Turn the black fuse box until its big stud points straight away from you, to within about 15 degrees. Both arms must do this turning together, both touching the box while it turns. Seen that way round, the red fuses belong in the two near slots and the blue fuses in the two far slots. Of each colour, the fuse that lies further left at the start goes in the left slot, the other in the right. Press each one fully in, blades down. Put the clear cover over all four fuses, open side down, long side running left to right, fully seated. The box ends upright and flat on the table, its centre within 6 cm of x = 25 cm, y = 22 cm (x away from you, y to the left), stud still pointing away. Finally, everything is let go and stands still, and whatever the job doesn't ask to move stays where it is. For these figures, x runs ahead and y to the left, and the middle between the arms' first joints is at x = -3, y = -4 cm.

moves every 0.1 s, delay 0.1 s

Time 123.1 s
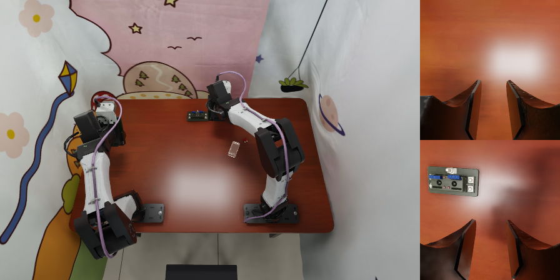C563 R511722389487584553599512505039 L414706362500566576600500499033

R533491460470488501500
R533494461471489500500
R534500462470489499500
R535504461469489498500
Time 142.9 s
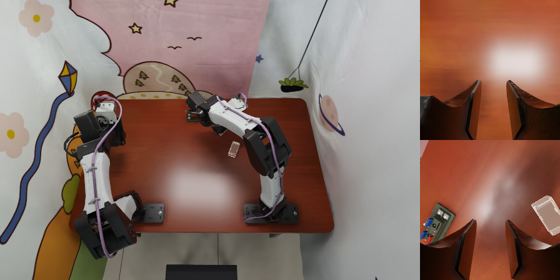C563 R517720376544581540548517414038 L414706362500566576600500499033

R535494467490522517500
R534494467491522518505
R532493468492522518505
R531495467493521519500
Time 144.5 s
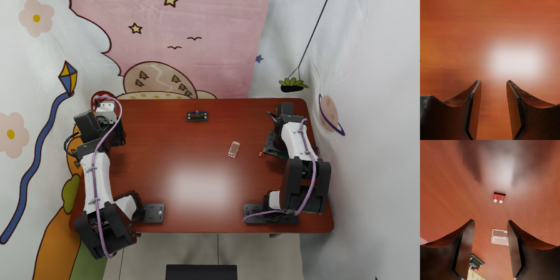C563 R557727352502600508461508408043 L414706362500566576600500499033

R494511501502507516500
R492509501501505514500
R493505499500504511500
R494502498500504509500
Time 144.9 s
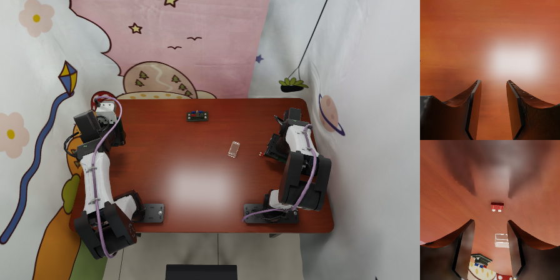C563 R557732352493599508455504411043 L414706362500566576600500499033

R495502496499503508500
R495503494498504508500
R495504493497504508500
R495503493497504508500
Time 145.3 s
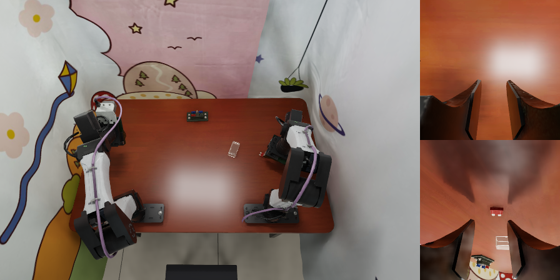C563 R557735351490599506453501412043 L414706362500566576600500499033

R495502494497503507500
R495499495498503507500
R494496496499502506500
R494495496500502506500
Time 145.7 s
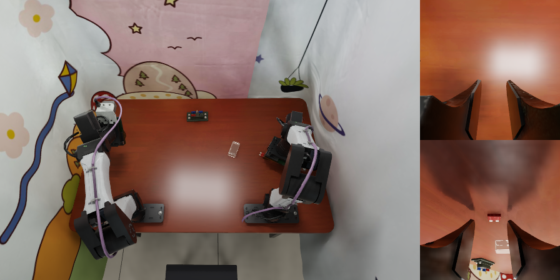C563 R558736350489599504452498413043 L414706362500566576600500499033

R494495496500502506500
R494495496500502506500
R495495496500502505500
R495496496499501503500
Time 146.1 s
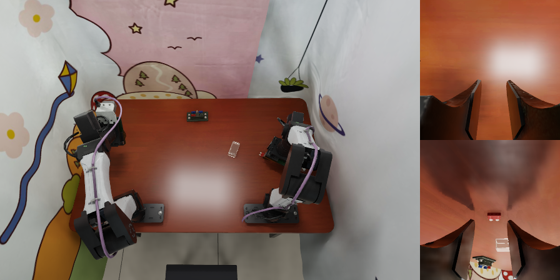C563 R557736351486599505450497413043 L414706362500566576600500499033

R496496495
R497497495
R498497496
R499499497
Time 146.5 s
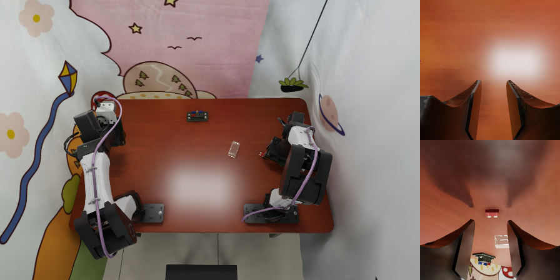C563 R556735350484599505450496413043 L414706362500566576600500499033

R500500498
hold
hold
hold
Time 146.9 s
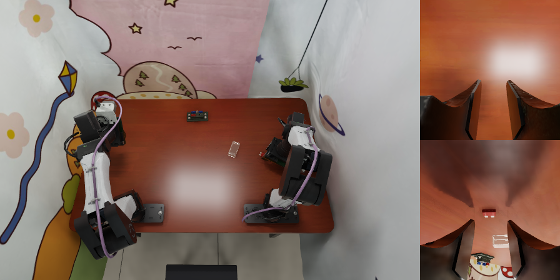C563 R556735349484599504450495413043 L414706362500566576600500499033

hold
R501503506502498499500
R502505510503496499500
R502506511504496499500
R503510511503497499500
R502512510503497499500
R502513508503497499500
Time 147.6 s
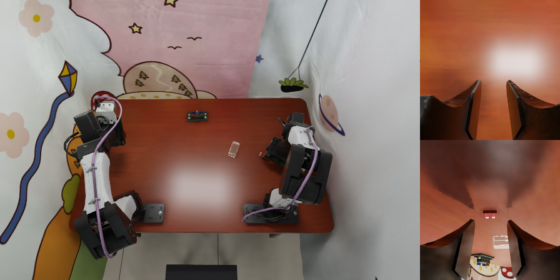C563 R556736350484599504451495413043 L414706362500566576600500499033

R501513505502498499500
R501513504
R500514503500498500500
R501512503
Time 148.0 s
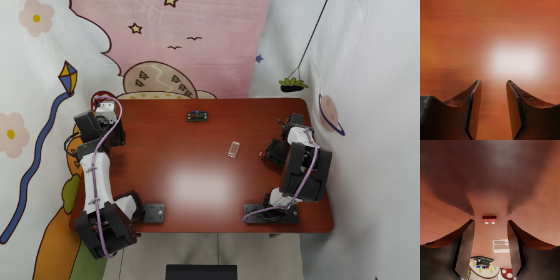C563 R556738349484599503451495413043 L414706362500566576600500499033

R501509505
R501507505502498499500
R501506505502498499500
R501506505502498499500
R501506505502498499500
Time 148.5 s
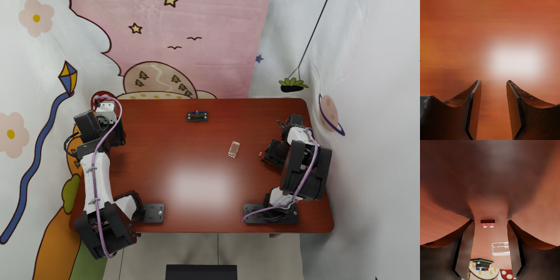C563 R556739349484599503451494413043 L414706362500566576600500499033

R501505505
R501504503
R500502502
R500502501
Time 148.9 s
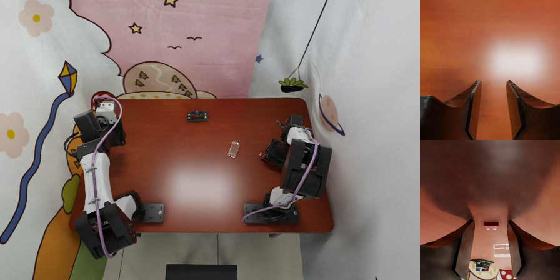C563 R556740350484599504452496412043 L414706362500566576600500499033

hold
hold
hold
R500502499499500500460
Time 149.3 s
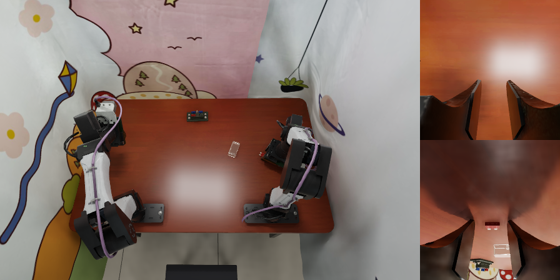C563 R556740350484599505453496412043 L414706362500566576600500499033

R500502499499500500460
R500501498499500500475
R501501499499500499483
R501501499499500499483
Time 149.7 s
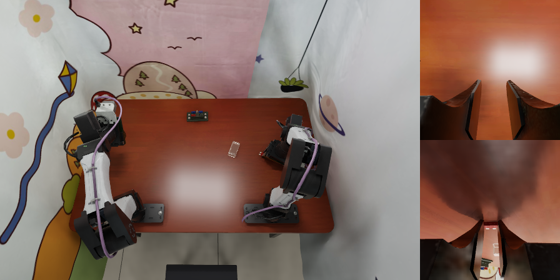C563 R555740351483598505453496412018 L414706362500566576600500499033

R501501499499500499483
R501494499
R501486499
R504470491497497493490
R507454484495494486490
R504445495498489482490
R499446504500486481490
R492462507497483483490
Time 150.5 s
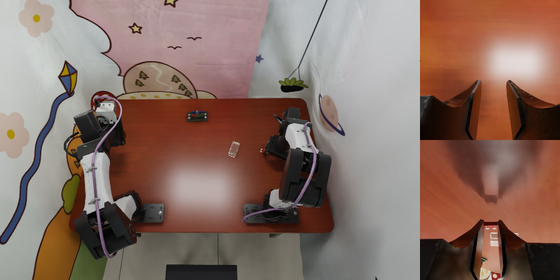C563 R555728352496600505464503407018 L414706362500566576600500499033

R489473507496483483490
R488482507494483483490
R488485509494482483490
R489485512496482483490
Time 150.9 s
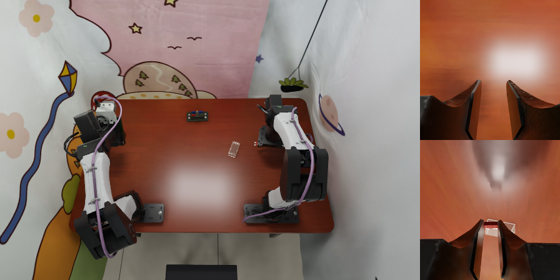C563 R547724357509600504485505401018 L414706362500566576600500499033

R490483514498482483490
R490483515499482482490
R490483516500482482490
R489483517501481482490
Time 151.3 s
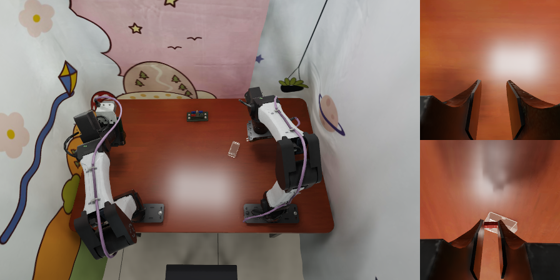C563 R540722363521597507507506400018 L414706362500566576600500499033

R489483518502481482490
R489482519503481482490
R489482520504481482490
R489482521505481482490
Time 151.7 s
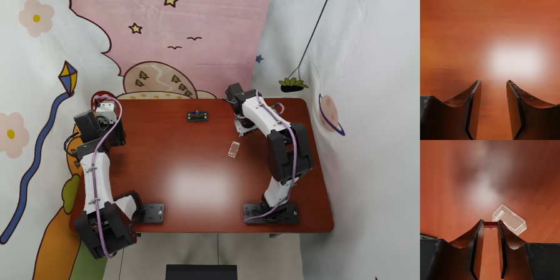C563 R533721369532594516530506405018 L414706362500566576600500499033

R488482522506481482490
R486482525508481483490
R484481528510481484490
R482481532512481485490
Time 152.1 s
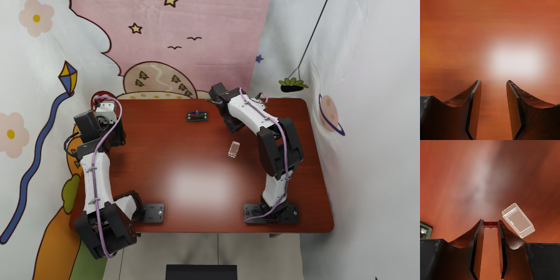C563 R526720373540588527550504414018 L414706362500566576600500499033

R480480535514480486490
R478479537516480488490
R476478538517480489490
R474477539519481490490
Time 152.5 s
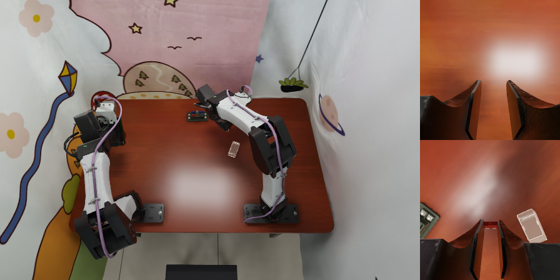C563 R519720379541581543569503427018 L414706362500566576600500499033

R473477539519481490490
R472477539520481491490
R472478537520481492490
R473481535520481492490
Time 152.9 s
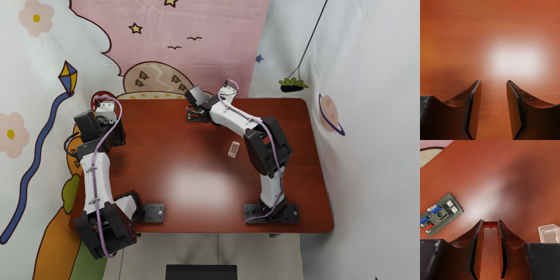C563 R509717387534571562583508445018 L414706362500566576600500499033

R474482533520481492490
R473480533521480494490
R471478533521480495490
R470476532522480496490
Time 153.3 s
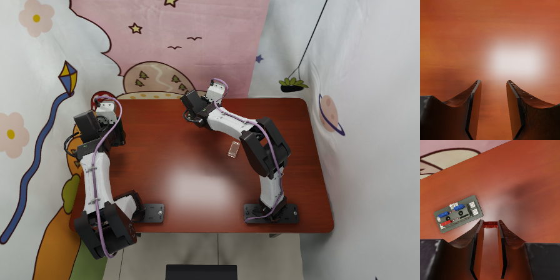C563 R502718393523560576594506466018 L414706362500566576600500499033

R467473532523480498490
R470480527521480498490
R474486524518481497490
R480493519515485498490
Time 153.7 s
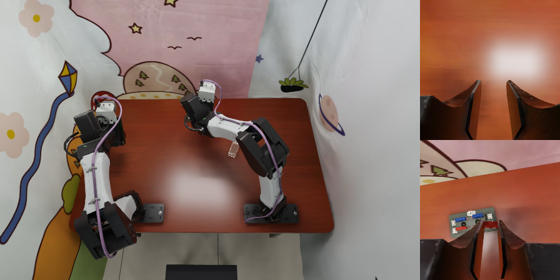C563 R496718399510548587599503486018 L414706362500566576600500499033

R483495517512489499490
R487491514510493501490
R488490511509496503490
R490491509508498504490
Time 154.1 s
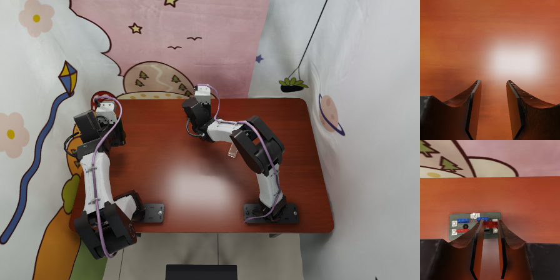C563 R493721401504544590600499496018 L414706362500566576600500499033

R491493507507499504490
R493495506505499504490
R494494505505499503490
R495494505504500503490
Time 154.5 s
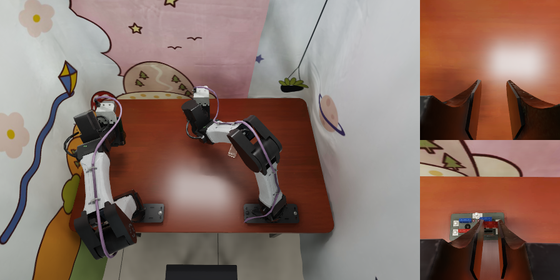C563 R492724401503543590600499497018 L414706362500566576600500499033

R494496505504500503490
R495497505504500503490
R495494505504500504490
R496491506504500504490
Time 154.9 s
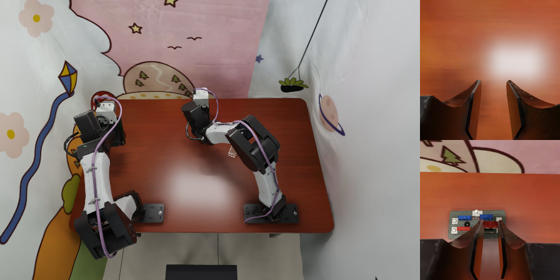C563 R492726400503544590600498497018 L414706362500566576600500499033

R495487507505500504490
R495487507505500504490
R495487507505500504490
R495487507505500504490
R496489506504500504490
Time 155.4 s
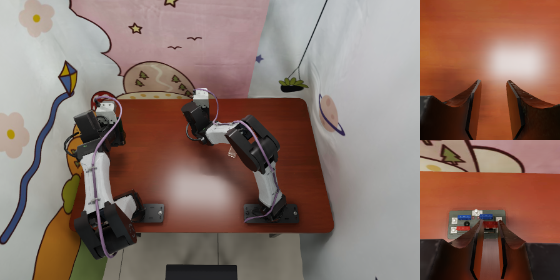C563 R492726401503542591600499497018 L414706362500566576600500499033

R497491505503500503490
R498493503
R499495502
R500496502
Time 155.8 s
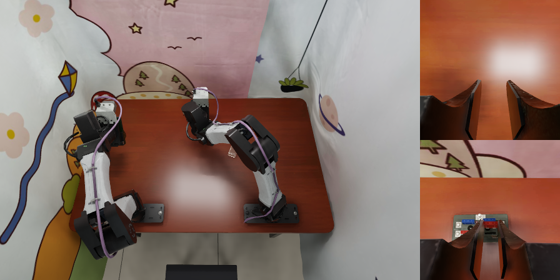C563 R491724402502540591600501498018 L414706362500566576600500499033

R500497501
R500497501
R500497501
R500497501
R500497501
R500497501
R500497501
R500497501
R499497501
R499497501
R499497501
R499497501
R499497501
R500498500
R500498500
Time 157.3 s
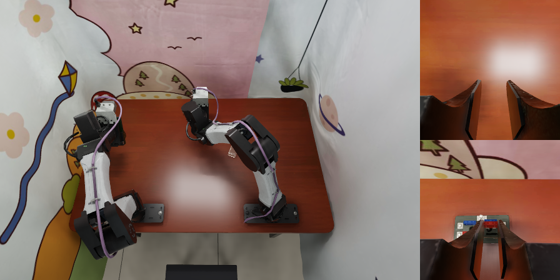C563 R490724402501540592600501498018 L414706362500566576600500499033

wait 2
R500503500
R500506499499500499490
R500509499
R500511499498499499490
R500511499
R500511499
R500513497497499498490
R501515496496499497490
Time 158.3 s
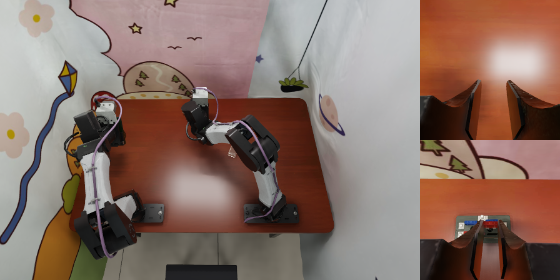C563 R490724402501540592600502499018 L414706362500566576600500499033

R501517495495498496490
R502519494494498496490
R502519494494498496490
R503518494494499496490
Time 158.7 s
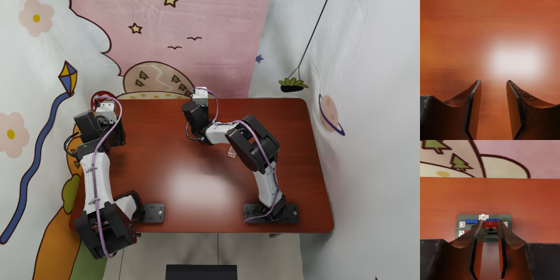C563 R490725402499541591600501500018 L414706362500566576600500499033

R503517495495499496490
R503516495495500496490
R502515496496500496490
R503514496496500497490
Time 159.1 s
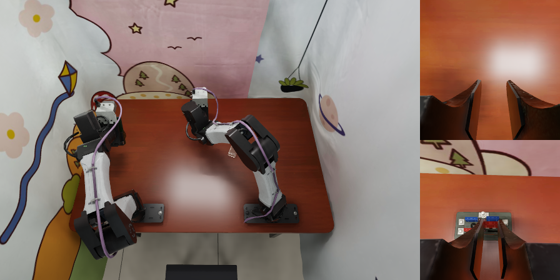C563 R490725401500543590600500500018 L414706362500566576600500499033

R503513497497500497490
R503512498497500498490
R501511498498500498490
R501507498
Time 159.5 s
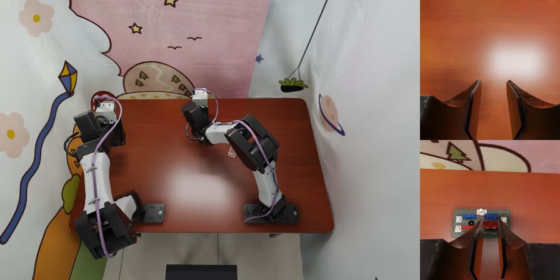C563 R490728400500545589600498500018 L414706362500566576600500499033

R500503499
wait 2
R501502500
R501504499499500499490
R501506499
R501507499
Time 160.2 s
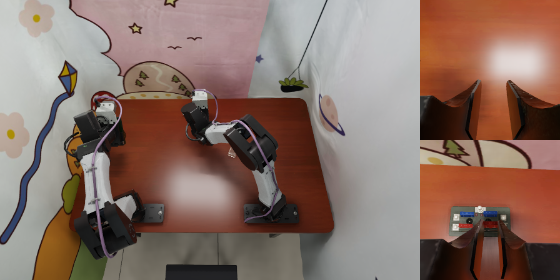C563 R491729400501546589600498500018 L414706362500566576600500499033

R500505499
R500503499
hold
hold
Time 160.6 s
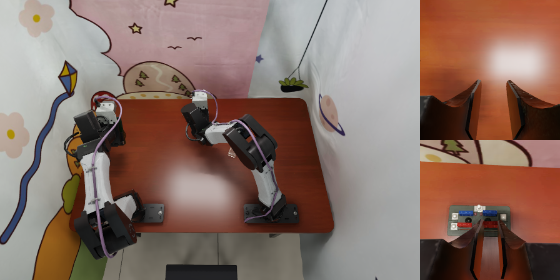C563 R491730400501546589600497500018 L414706362500566576600500499033

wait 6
R501501499503501501490
R501501498506501501490
R501501498510501501490
R501500497513501501490
R500499497514501500490
R500499498513501500490
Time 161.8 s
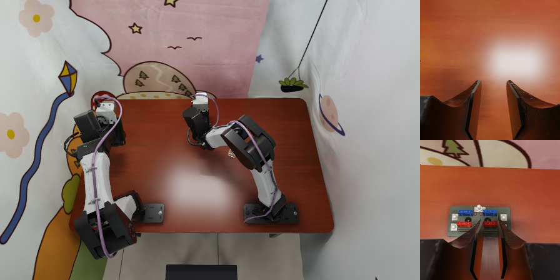C563 R491731400500537593600499500018 L414706362500566576600500499033

R501499498509501499490
R501499498505501499490
R502500498503500499490
R502500498
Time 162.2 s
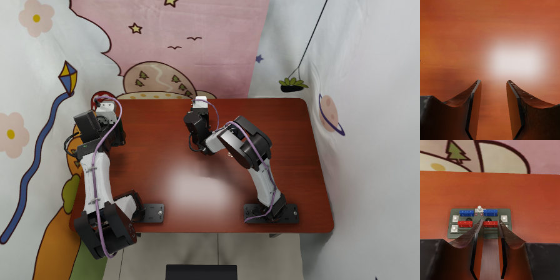C563 R490730400501531595600499500018 L414706362500566576600500499033

R502500498
R501500498
R501500498
hold
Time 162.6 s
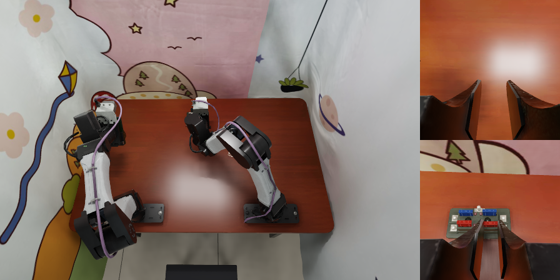C563 R491730400501530595600499500018 L414706362500566576600500499033

hold
hold
hold
R499495501501500501516
R498490502502500502516
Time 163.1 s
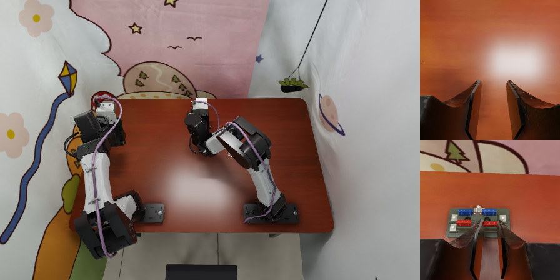C563 R491730399501530596600499500018 L414706362500566576600500499033

R497480502504500504514
R497471503505500505500
R496460504507500507500
R496448505509500509500
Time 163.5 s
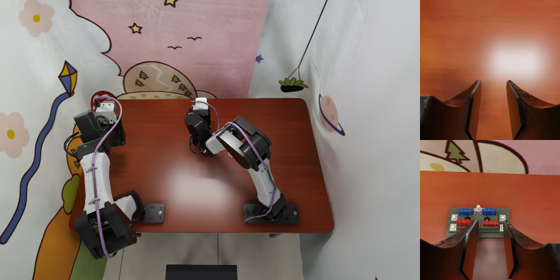C563 R491730399501529596600499499032 L414706362500566576600500499033

R495447500502495510506
R496452494493490509505
R502467484488482506514
R508483477486477504511
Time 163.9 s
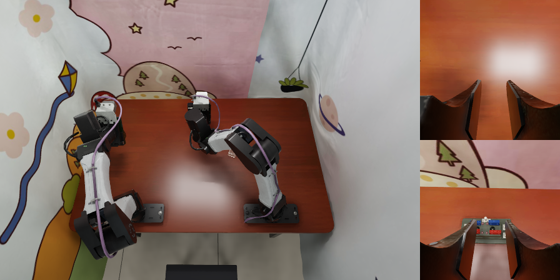C563 R489716398493528596600506506041 L414706362500566576600500499033

R515499471485474501518
R515507466485471500512
R511504464486469500517
R510499463488468501510
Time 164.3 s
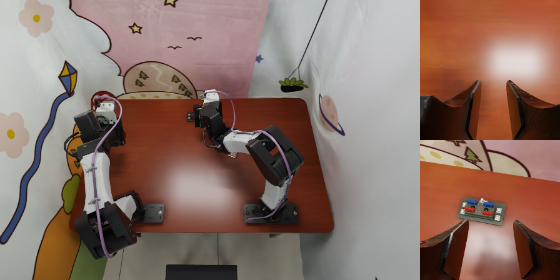C563 R497718391474541587596508525062 L414706362500566576600500499033

R510495462489468501514
R511497460490468500509
R512498460490469499511
R514500459491469499506
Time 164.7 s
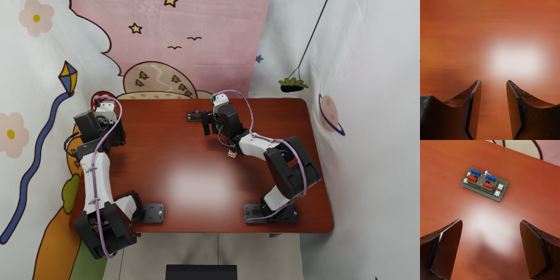C563 R503719383454550574588510547078 L414706362500566576600500499033

R515500459491470499507
R516501458491471499500
R516501457492471499500
R517502456492471499500
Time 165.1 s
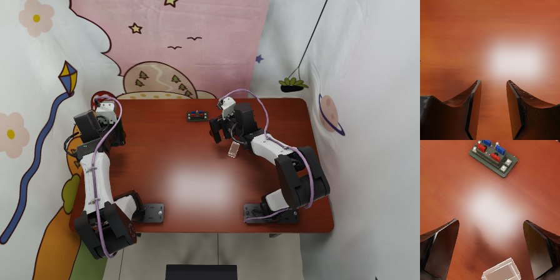C563 R511720375442556559576511565085 L414706362500566576600500499033

R518503455492471498500
R518503454492472498500
R519500460495474497500
R520495469498476496500
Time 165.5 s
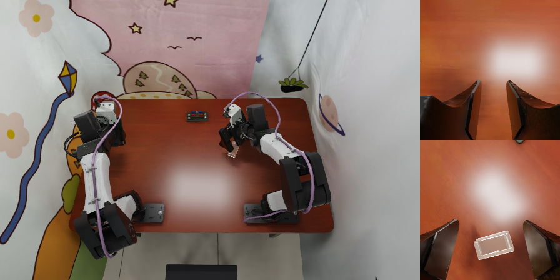C563 R519726365436565540561512578085 L414706362500566576600500499033

R512487480501482499500
R509487491504485497500
R508491496504488495500
R510492501505490494500
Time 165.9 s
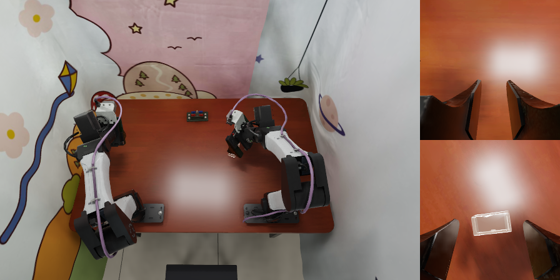C563 R524727362436569533549505587085 L414706362500566576600500499033

R509492503503493495500
R505496499501495496500
R500497496499496498500
R497497494498496499500
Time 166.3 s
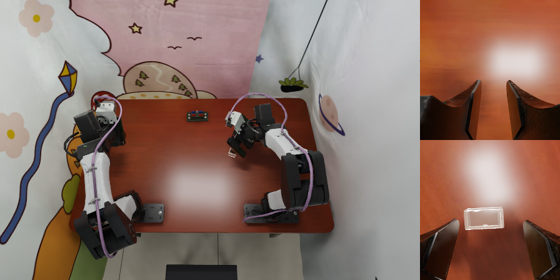C563 R526728364439572532544498590085 L414706362500566576600500499033

R496499493497496499500
R494500491497496499500
R493500490496496499500
R494498491496497500500
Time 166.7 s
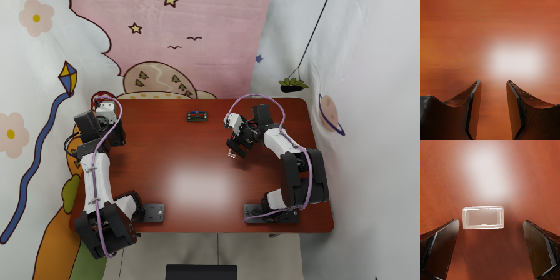C563 R525729363440574531542496591085 L414706362500566576600500499033

R496497492496498501500
R497496493496498502500
R497495493497498502500
R497494493497498503500
